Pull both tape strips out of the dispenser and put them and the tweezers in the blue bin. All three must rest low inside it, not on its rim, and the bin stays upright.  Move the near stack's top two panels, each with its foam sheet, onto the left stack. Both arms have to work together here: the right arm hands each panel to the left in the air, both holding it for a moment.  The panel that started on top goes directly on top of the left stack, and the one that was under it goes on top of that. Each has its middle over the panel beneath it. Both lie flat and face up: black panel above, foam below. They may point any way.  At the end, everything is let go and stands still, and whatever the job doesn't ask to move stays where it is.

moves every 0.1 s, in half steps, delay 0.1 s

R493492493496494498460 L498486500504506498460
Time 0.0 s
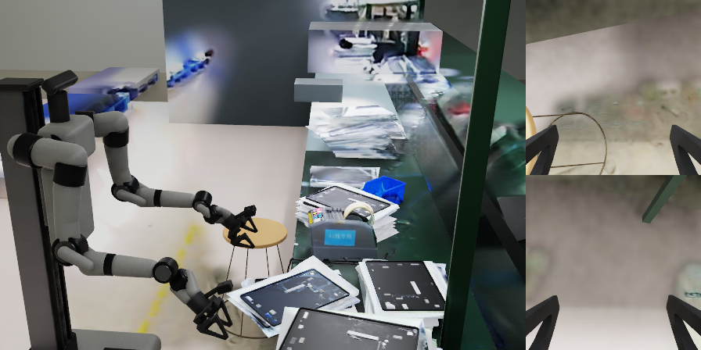C520 R475752615571567480493479402090e360696637 L493748758576565508490523403089e375695758

R484490486492490497460 L494476505509512493460
R468472467479476492460 L493444509521526486461
R455462456468464487476 L485430512528536483482
R444456444462458486492 L483412514534542478500
R440456442463456488500 L485406514536544476500
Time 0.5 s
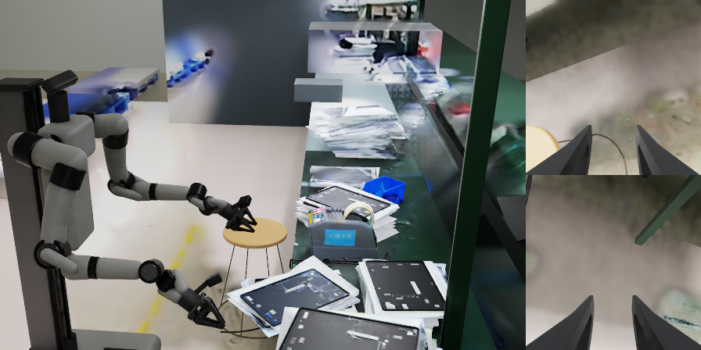C520 R471743610581557486509465407031e350694628 L493734759584554500476537410035e369693768

R441450434458458486500 L483410512536544476500
R443450440458456486500 L482410516536544476500
R442454446461456488500 L484406520538542476500
R442454446461456488500 L483406512538544476500
R444452446460456486500 L483408508536544476500
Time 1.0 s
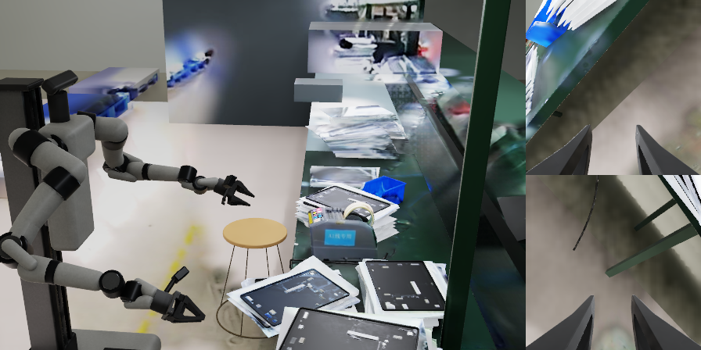C520 R458724595592540506534430437030e332681610 L490705761591534476458571443035e361680789

R442458442461456488500 L483410510536544478500
R442460442463456490500 L485412506534544478500
R444454446463456488500 L484412502534544478500
R446448441460458486500 L485414508534544478500
R448446441462458484500 L485414512534544478500
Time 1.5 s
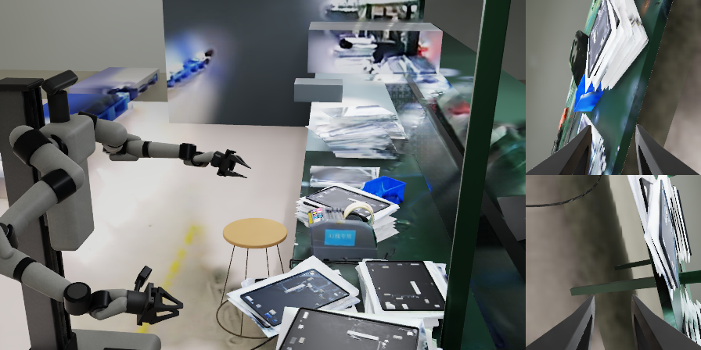C520 R446712583590534529541412475030e329670601 L487681762584525452462591480035e359667800

R451444441462458484500 L487412511532542479500
R458432442462458482500 L491404509532540477500
R467448457472470487500 L497420506526530481500
R479464468483480492500e544498499 L499442506521520486500
R489486489494490497500e527510505 L498476504511510493500
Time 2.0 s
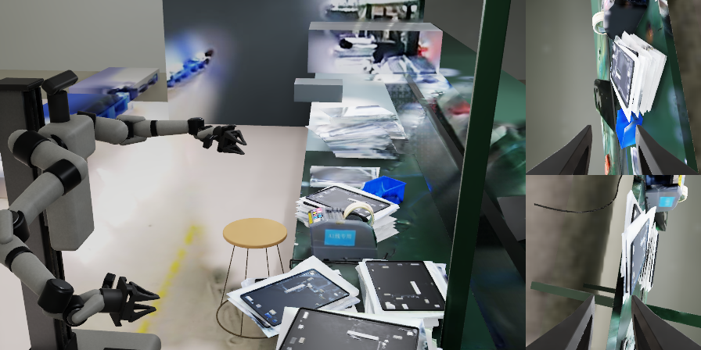C520 R434698570581534547530406516030e340660595 L484660764570525433479597514035e365654804

R499496494
L500510500
R498504496 L500508500
R500502496 L498506500
R498502496 L498506500
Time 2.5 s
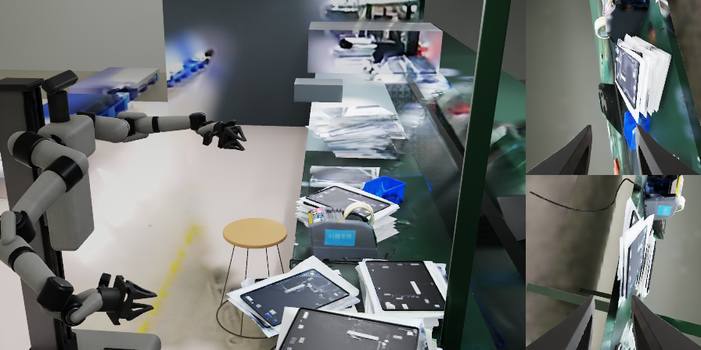C520 R434697570580534549529406518030e342661596 L484658764569525432481597517035e367652805

R498504498 L500504500
R498504496 L500506500
R498502496
R498502496 L498506500
R498502496 L498506500
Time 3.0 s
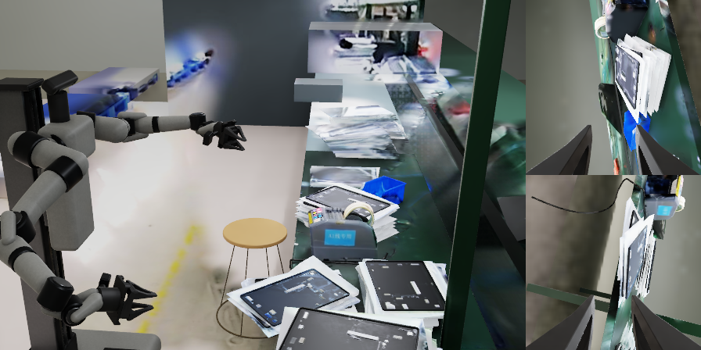C520 R434697570580534549529406518030e342661596 L484658764569525432481597517035e367652805

R498502496
R498502496 L500504500
R500502496 L500504500
R500502496
R498504496
R498504496
R498504498 L500504500
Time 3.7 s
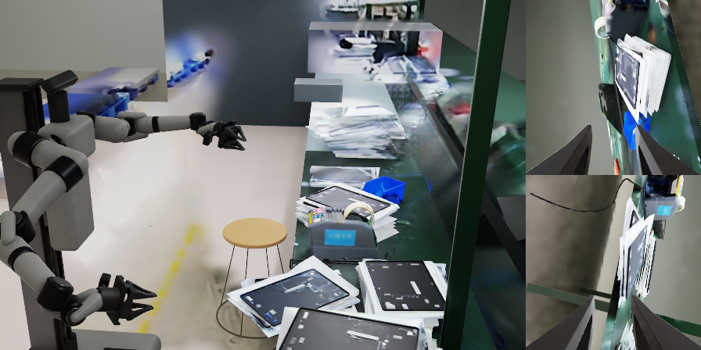C520 R434697570580534549529406518030e342661596 L484658764569525432481597517035e367651805

R498506496 L500504502
R498504496
R498504496
R498506496
R498506496
R498506496
R498504496
R498504496 B505498502
R498506496 B509496502
R498506496 B514494502
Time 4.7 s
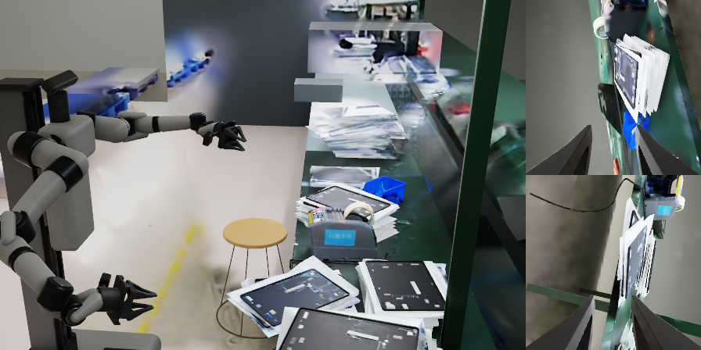C520 R434697570580534549529406518030e343661596 L484658765568526432481597517035e367651805

R498504496 B517493502
R498504496 B518493503
R498506496 B518493503
R498504496 B518493502
R498504496 B518493502
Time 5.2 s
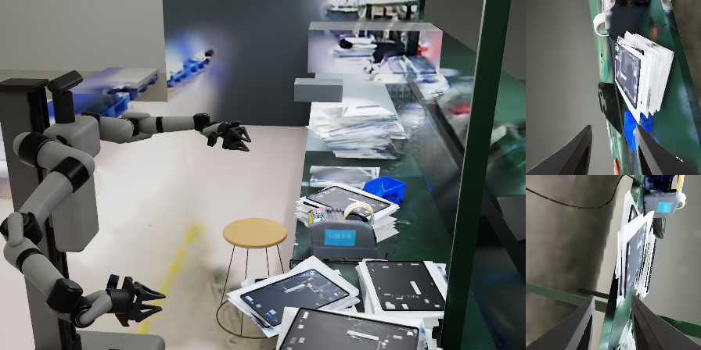C520 R440697568580534550528406518030e348661593 L489658763569526432481597517035e371651803

R498504496 B517493502
R498504496 B517493502
R498504496 B517493502
R498504496 B518492502
R498504496 B518492503
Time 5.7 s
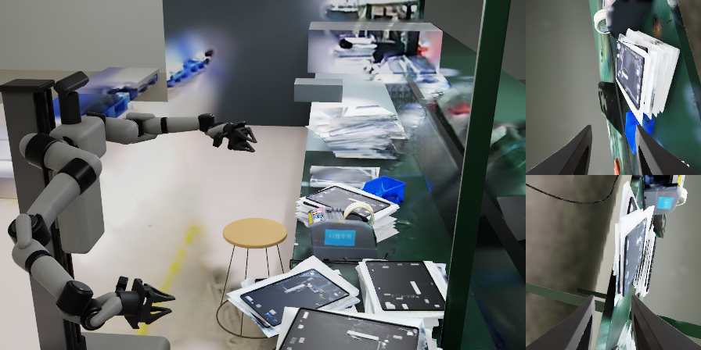C520 R446697566580534550528406518030e354661591 L494658761569526433481597517035e376651800

R498504496 B518492503
R498502498 B518493502
R498502498 B518493502
R498502496 B517493502
B517493502
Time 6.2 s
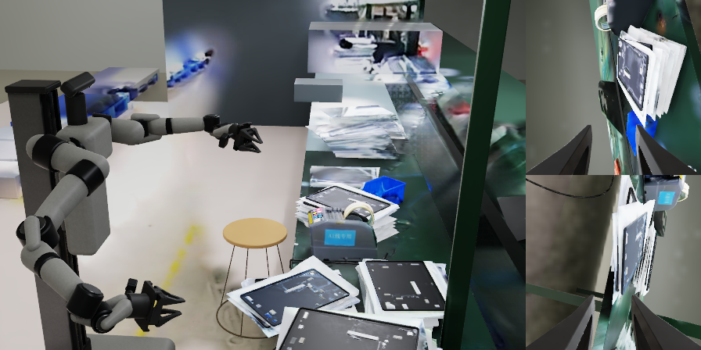C520 R452697564579534551528406518030e360661588 L499658759570526433481597517035e381651797

B517493503
B518493503
B518493502
B518492502
B518492502
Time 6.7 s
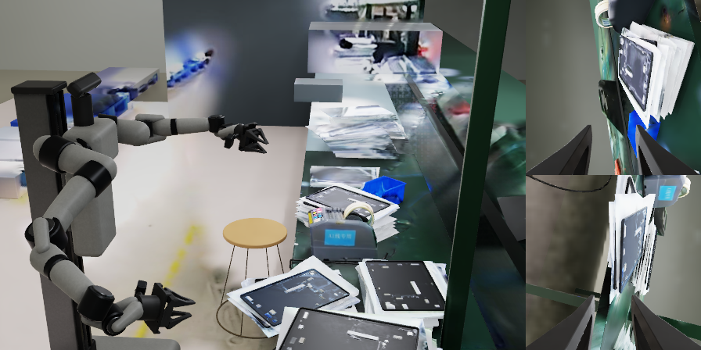C520 R459697562579534551528406518030e367661586 L504658758570526433481597517035e386651795

B517492503
B517493503
B517493502
B518493502
B518493502
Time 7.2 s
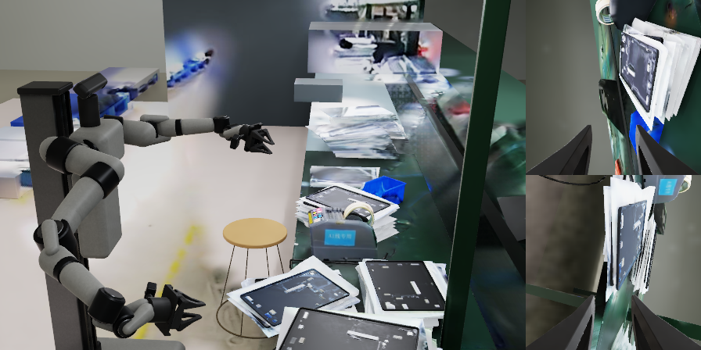C520 R465697559579533552528406518030e373661583 L509658756570526434481597517035e391651793

B518493502
B518493503
B518493503
B517492502
B517492502
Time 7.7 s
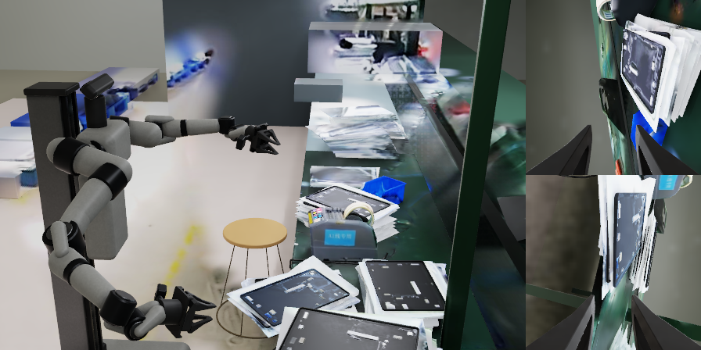C520 R471697558579533552528406519030e379661581 L514658754571526434481597517035e396651790

B517492502
B518493502
B518493502
B518493502
B518493503
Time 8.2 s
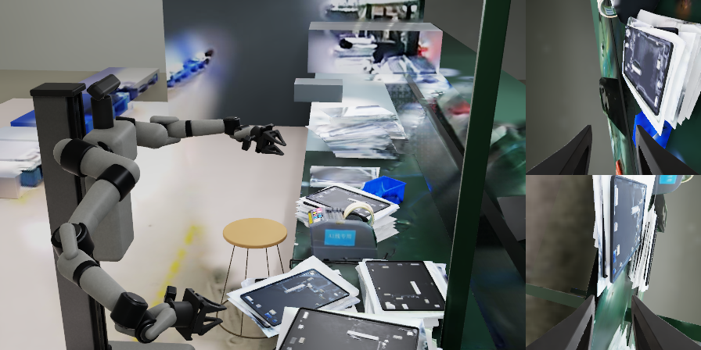C520 R478697555578533552528406519030e385661578 L520658753571526435481597517035e401651788

B517493503
B517493502
B517492502
B518492502
B518492503
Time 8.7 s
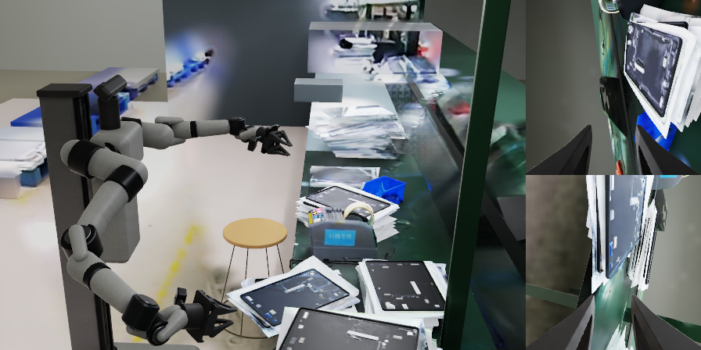C520 R484697554578533553528406519030e391661576 L525658751572526435480597516035e406651785

B518493503
B518493502
B517493502
B517493502
B517493502
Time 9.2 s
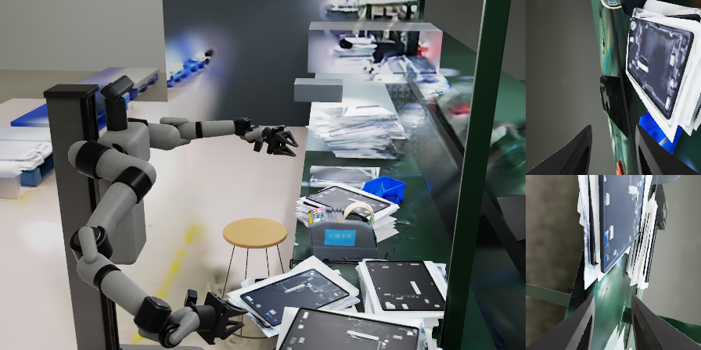C520 R490697552578533553527406519030e398661573 L530658749572526436480597516035e411651783

B518493502
B518492502
B518492503
B518492503
B517493502
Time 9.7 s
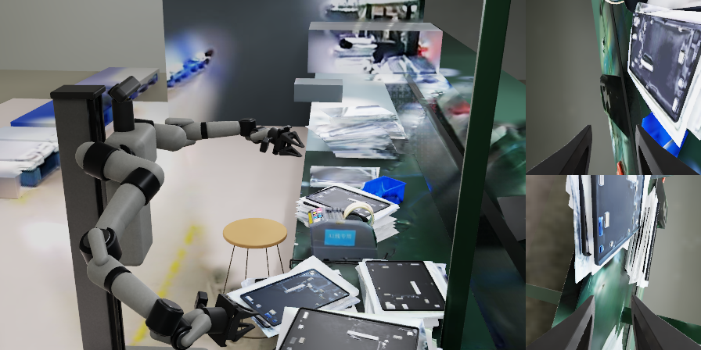C520 R497697550577533554527406519030e404661571 L535658748572526436480597516035e416651781

B517493502
B517493502
B513494502
B509496501
hold
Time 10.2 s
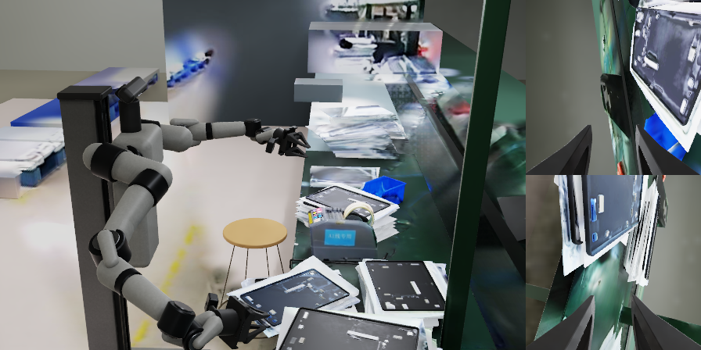C520 R503697548577533554527406519030e409661569 L540658746573526436480597516035e420651779

hold
hold
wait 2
R502508504
R504518506
R504528510
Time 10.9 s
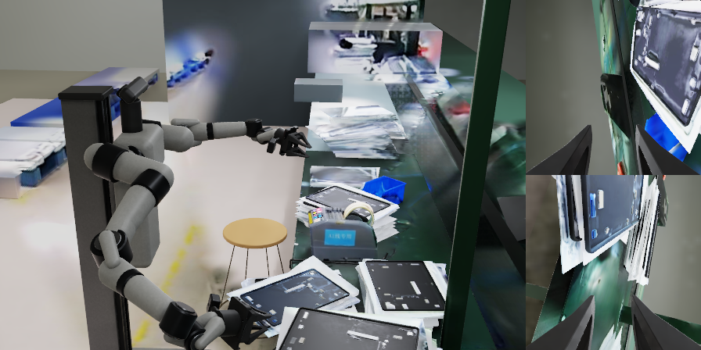C520 R504698548577534554527406520030e411662569 L541658746573526436480597516035e421651778

R507528514e515526515
R506526512e515528517
R504520510
R504514508
R502506506
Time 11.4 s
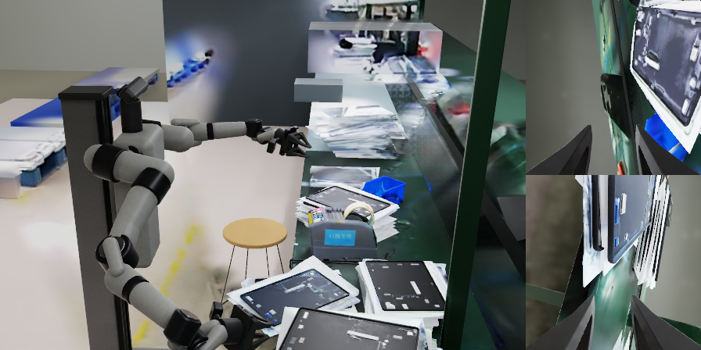C520 R505704550578534553527406520030e413666571 L541658746573526436480597516035e421651778

R500512508
R500518508
R502520510
R502516508
R502506506
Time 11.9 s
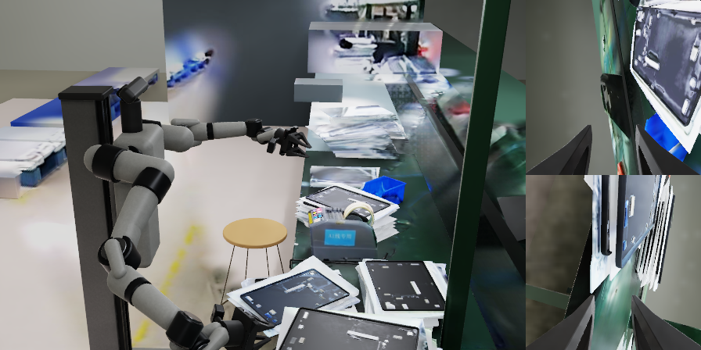C520 R505707551577534553528406520030e414668572 L541658746573526436480597516035e421651778

hold
hold
hold
hold
hold
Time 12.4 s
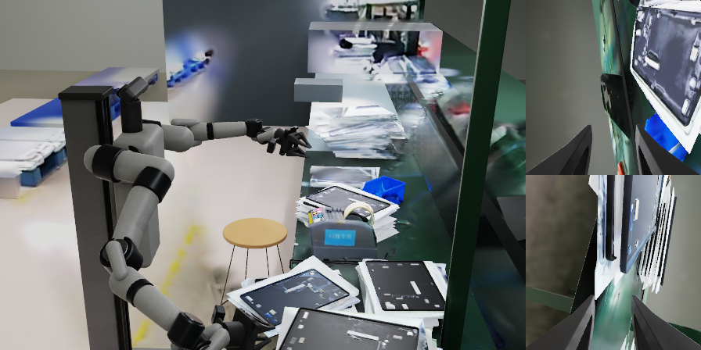C520 R506708551577534554528406520030e414669573 L541658746573526436480597516035e421651778

hold
R500500502
R502500504
R508502512
R513502520
R515500523
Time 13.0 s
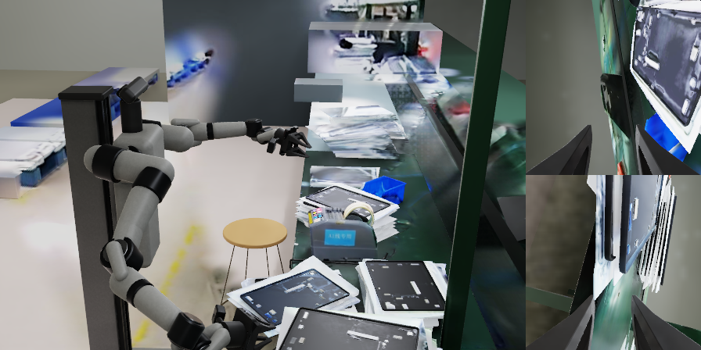C520 R507707552577534554528406520030e414669573 L541658746573526436480597516035e421651778

R513502522
R509504516
R508504512
R510502512
R511500514
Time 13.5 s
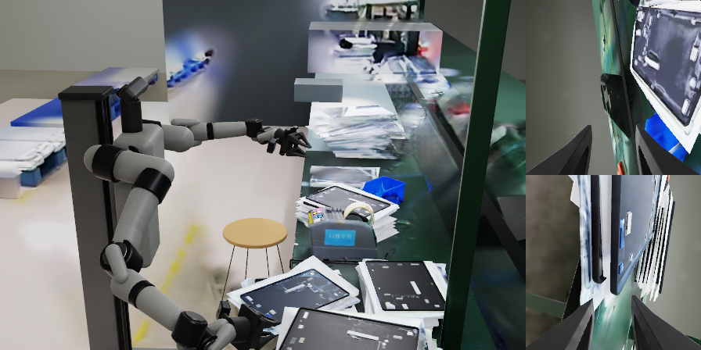C520 R509707556577534554528406519030e414672575 L541658746573526436480597516035e421651778

R508502510
R506502508
R506502508
R506500506
hold
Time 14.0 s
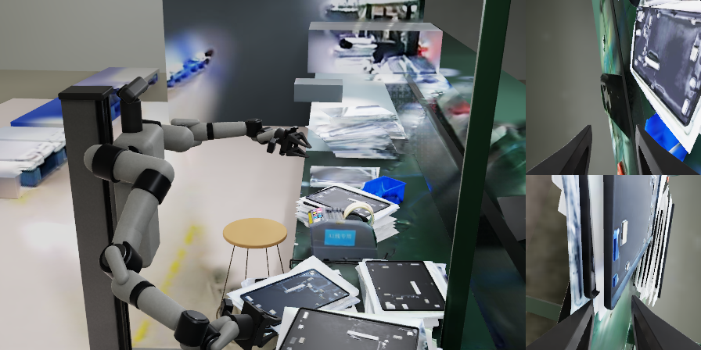C520 R510707559577534554527406519030e413673575 L541658746573526436480597516035e421651778

hold
hold
R502502500500502498470
R500502500500502500470
R500502500500500500485
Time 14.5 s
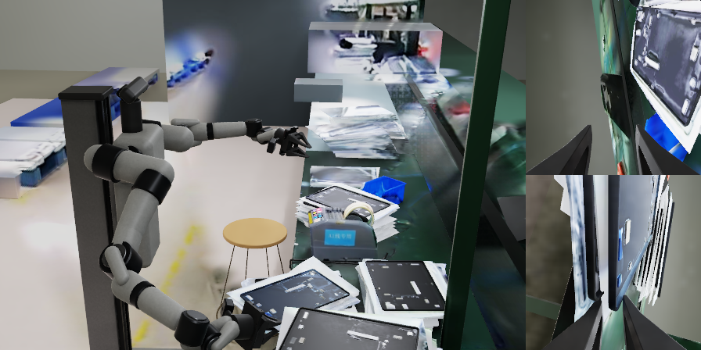C520 R511707559578533554527406519016e413673576 L541658746573526436480597516035e421651778

R500504500500500502486
R498506500498500502486
R500504502500500500486
R500506500
R500504500
R498506500
R498506500
R500506502
R500506502
R500506500
R498506500
R498504500
R498506500
R500504500
R500504502
R500504502
R500504500
R500504500
R500504500
R498504500
R498504500
R498506502
hold
R500504500
R500504500
R500504500
R500504500
R498504500
R498502502500498500490 L500500498
R498498502502498496490 L500500496
